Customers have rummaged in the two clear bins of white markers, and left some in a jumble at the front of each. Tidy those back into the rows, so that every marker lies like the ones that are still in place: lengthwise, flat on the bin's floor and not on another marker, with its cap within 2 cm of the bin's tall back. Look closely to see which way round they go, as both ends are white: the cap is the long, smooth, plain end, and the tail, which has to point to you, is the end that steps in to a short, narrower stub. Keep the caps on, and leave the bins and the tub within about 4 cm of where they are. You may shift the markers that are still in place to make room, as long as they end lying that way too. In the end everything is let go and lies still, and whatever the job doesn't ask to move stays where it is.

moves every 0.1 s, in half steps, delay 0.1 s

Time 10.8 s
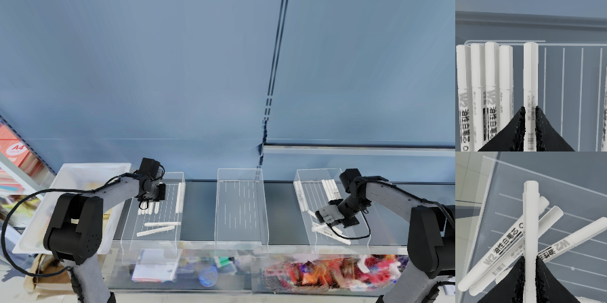C550 R595712337477597493472501596012 L425718373503595531600496504012

R501510492 L499508494
R501508492496500499514 L499508494496500501514
R501508492496500499513 L499508494496500501508
R501506494496500499510 L499506494
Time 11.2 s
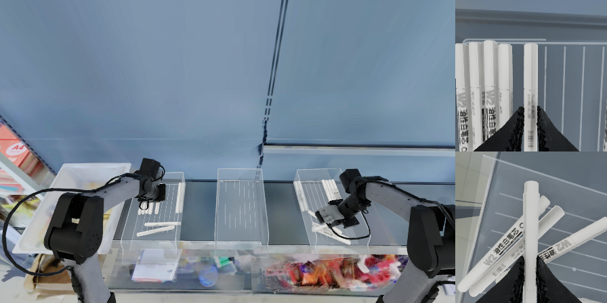C550 R595712337477597492472502596018 L425718373503595531600496504019

R501504494 L499504494
R501504494 L499502494
R501502496 L499502496
R501500496 L499502496
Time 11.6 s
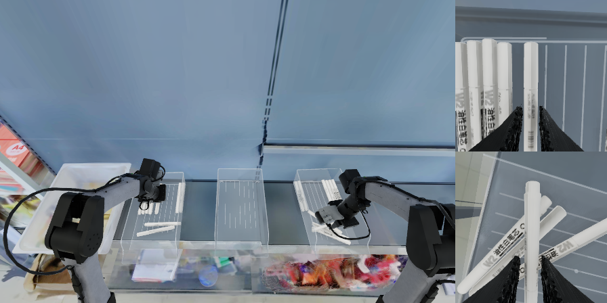C550 R595713337477597491472502596024 L425719373503595530600496504020

R499472504510500499500 L500472502506500499500
R500444514522500501500 L501444508512500498500
R500438514524510487500 L502440502510516501500
R500434516524518475500 L503436496505530505500
R504448513521528463500 L502440488501542506500
R505460507516534458500 L503448478497548508500
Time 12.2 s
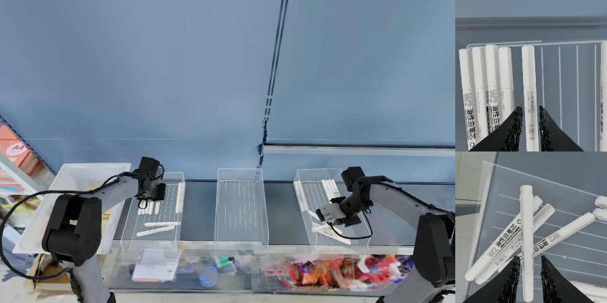C550 R594707338482598499475496597024 L425715373503595531600498496020

R513468508508576469500 L500456468495550507500
R519472511505614480500 L499456464495552507500
R518476513503642492500 L499458464495552505500
R514476514505656497500 L499460462495552503500
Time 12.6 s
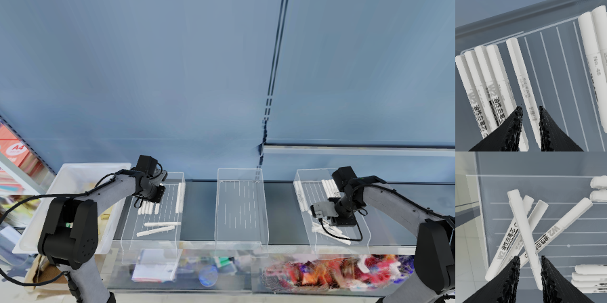C550 R593705336495600500516500599024 L426712368506597524595502470020

R508474515506662501500 L502464460495554503500
R506474515506664503500 L502466458496554501500
R506474515506666503511 L502470456496554501506
R506474515506666503511 L500474454496554501506
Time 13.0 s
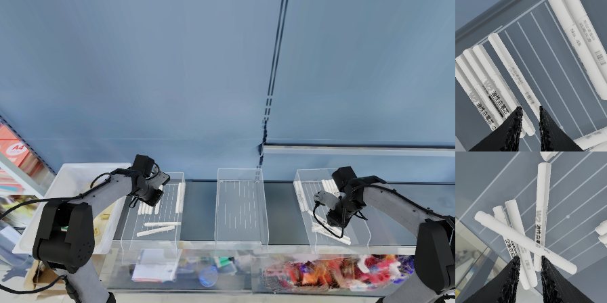C550 R590705335495600500574504568026 L426710364509598520586503449021

R506474515506666503506 L501480450494556499500
R504474517506666503500 L501484446494556499500
R504474517508666503500 L502488442492556499500
R503474519508666503500 L503492438492556497500
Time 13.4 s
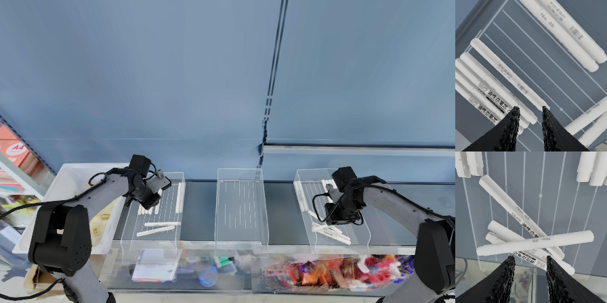C550 R588705336493600500600507496034 L426709360511598516570503429025

R503474519508668503500 L503496436492556497500
R503474519508668503500 L501500436493554495500
R502470518517632490500 L501500437495554495500
R500468518523594479500 L502500440495552493500
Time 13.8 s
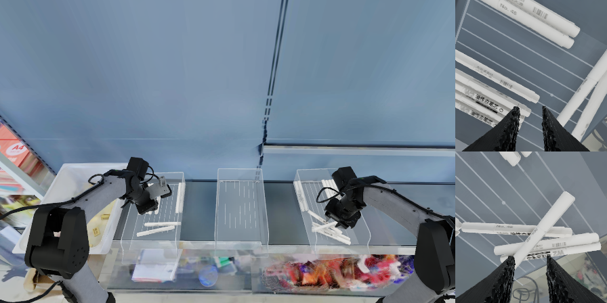C550 R587704339493600501562505422034 L426710354515598509546502411025

R502468518524558475500 L503498448495540493500
R507476521526542473500 L505498452495536493500
R515484522528536472500 L504500454495532493500
R515490522528530472500 L503502452495532493500
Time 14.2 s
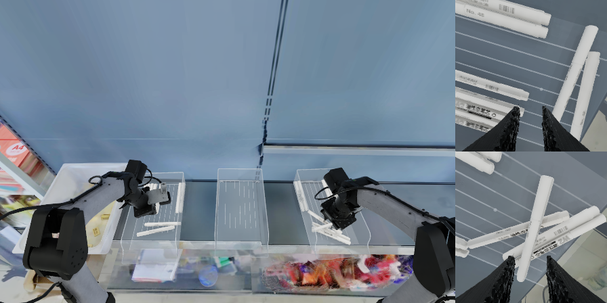C550 R585704339503600504546502411034 L426710350516598507530501405025

R512488528530526474500 L500502454495526493500
R513486538537528469500 L502502454495532491500
R511488540541532463500 L502502456495540491500
R511488538539526469500 L503500460493532491500
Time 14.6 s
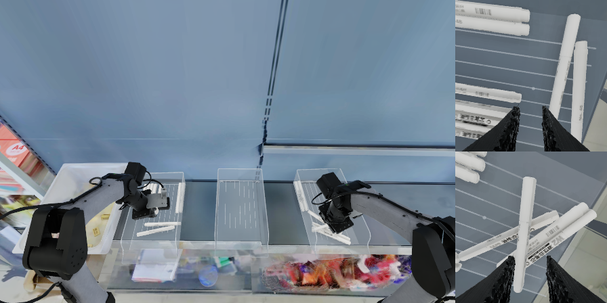C550 R585706338517598508535501406034 L426712348518598504513502401025

R513488538531520478500 L503500462493522493500
R515486536526514485500 L503500464491512493500
R511486536522510489500 L503500466491506493500
R509488534521508491500 L502500468491502493500
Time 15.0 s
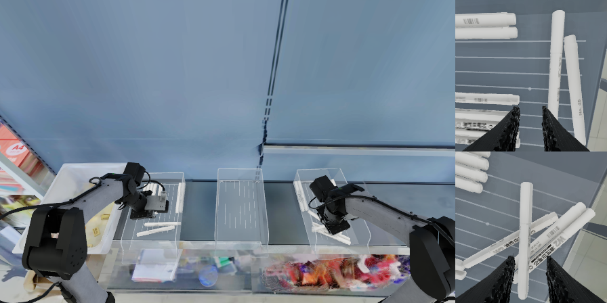C550 R585706339523597512530504405034 L426712347519598503504503400025

R509488534519506491500 L502500468491500495500
R506490529517504492500 L502500470491500495500
R505492519513502496500 L501498478494500497500
R502494512506500497500 L501492490
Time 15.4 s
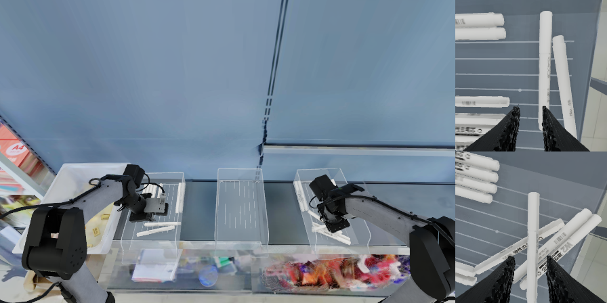C550 R587706341526595517527509404034 L426713344521598499503498400025

R499496506 L501492496
L500496500
hold
hold
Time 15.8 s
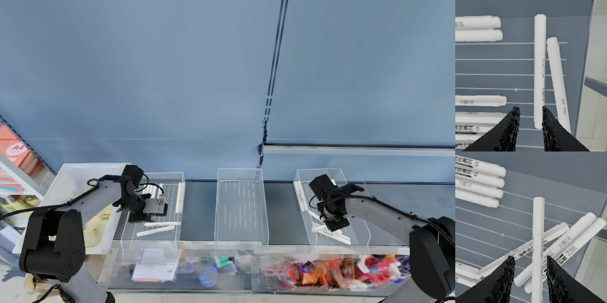C550 R587705343528594519527511404034 L426711343522598499503498400025

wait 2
R499510496496500499500 L498514498496500501500
R501520494492500497500 L499524496492498501500
R501526492490500497500 L499532494488498500500
R503528490488500496500 L499538492486498502500
R503520492492500497500 L497540490486498502500
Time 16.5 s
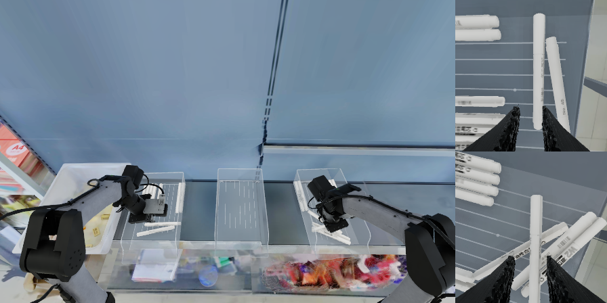C550 R587708342529594516528508404034 L426712342522598498503497400025

R503518494492500499500 L499536492488498502500
R503518492492500499500 L499534492488498502500
R503520492492500497500 L497536492486498502500
R503520492492500497500 L497538492486498502500
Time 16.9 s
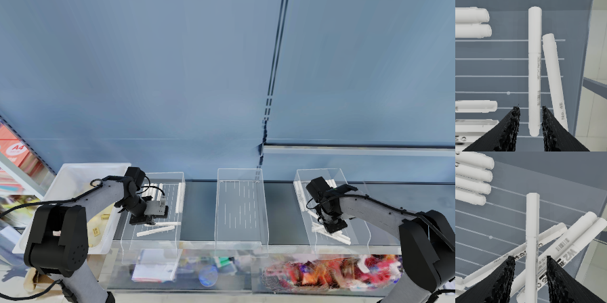C550 R587710341530594513528505404034 L426715341521598494503493400025

R501516494494500499500 L499530494490498501500
R501512496 L498522498492498501500
R501508496 L498518500494498501500
R501506496 L498518500494498501500
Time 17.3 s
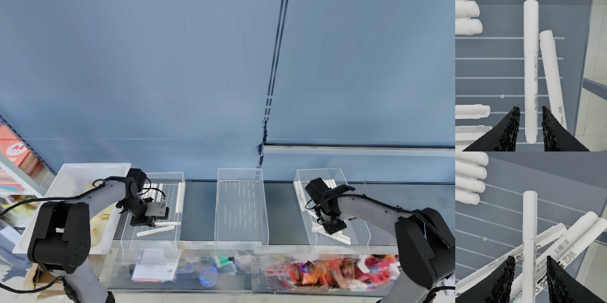C550 R587712341531594512528503404034 L426717341521597491503490401025

R501506496 L498518500494498501500
R501506496 L498518500494498501500
R501506496 L498514500
R501506496 L499506504
R501504496 L499500506
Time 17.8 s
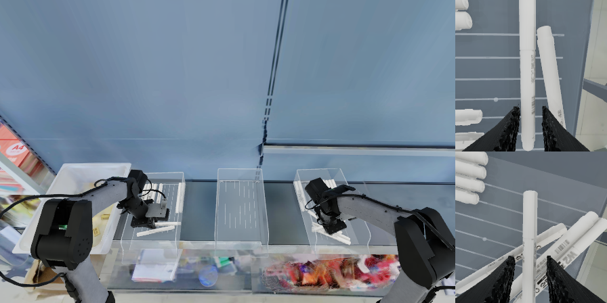C550 R587712341531594511528502404034 L426720340521597488504487401025

L501498506
L501498506
L499498506
L499498506
L501498506
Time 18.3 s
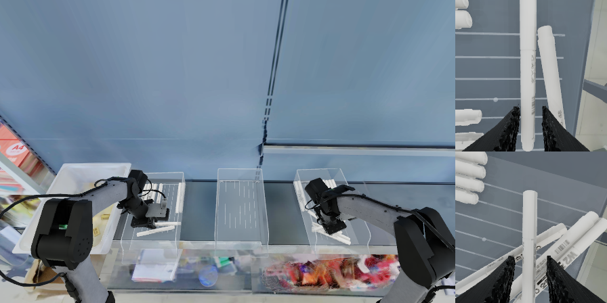C550 R587712341531594511528502404034 L426720340521597488504487401025

L499498504
hold
hold
hold
R500500500500500500473 L500498502502502500482
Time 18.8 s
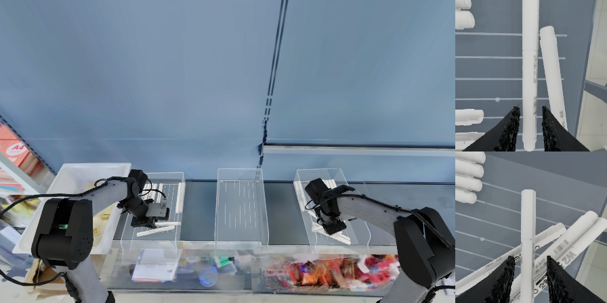C550 R587713341531595511528502404034 L426720340521597488505487401025

R500500500500500500473 L500498502502502500482
R500500500500500500488 L500498502502502500491
hold
hold
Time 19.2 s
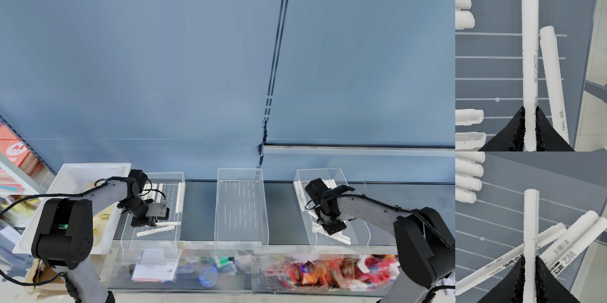C550 R587713341531595511528502404012 L426720340521597488505487401012

hold
R497472508510500503490 L500470512512500500490
R494444517519500507490 L501442520522500499490
R496434544520486513504 L496416532527488506504
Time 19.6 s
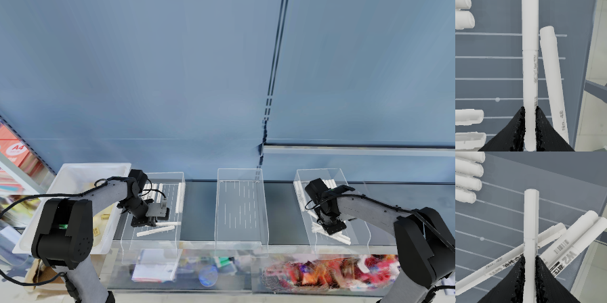C550 R587712341531595511528502404012 L426719340521597489505488401012

R501428569520472517500 L491400537529476512500
R502442591518458519500 L492426527509434509490
R501450609518452519490 L495460507488396502490
R492460588508420503490 L497486490473370494504
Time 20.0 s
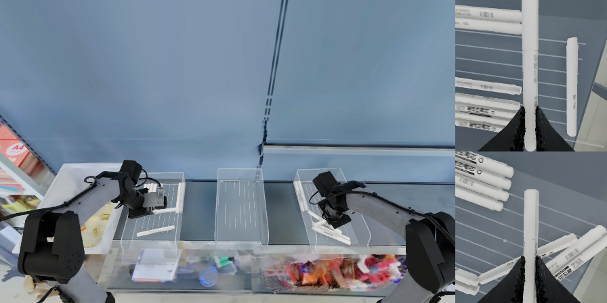C550 R589707347523596517537508407012 L425707348518598505522501402012

R486470561497392490504 L500492486469356490500
R485482536487370476500 L503490490469350488490
R486484528484362470500 L505490491469346488490
R491484551495386479490 L505480519483378494504
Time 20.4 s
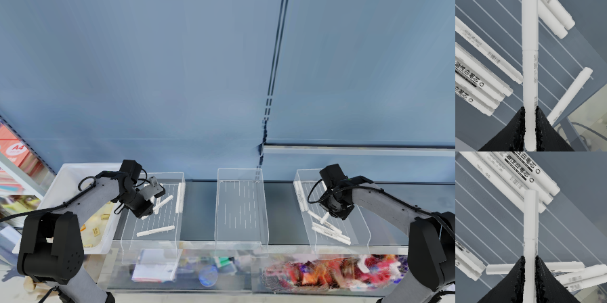C550 R589705350517596521575501434012 L425707348520598503577486438012

R494486574505412491490 L506468547498410502500
R494484584512438502504 L505462563507440507490
R497486596517452506500 L514496560509456509490
R495486598519460507500 L518530543507464511504
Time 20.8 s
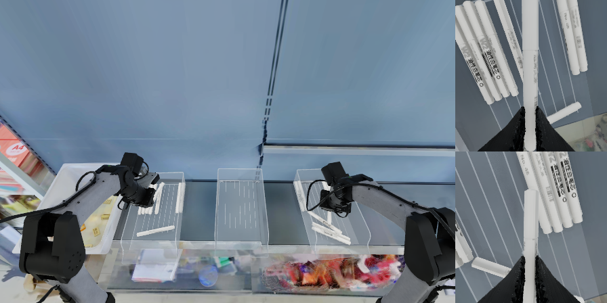C550 R591707354512597522596494473012 L425701358518598512597485479012

R491488598521466509490 L521546535507470511500
R490488587521472509490 L521540541513474510490
R491482580521476507504 L515534540515478508490
R490482571521478507500 L512532532515480508504
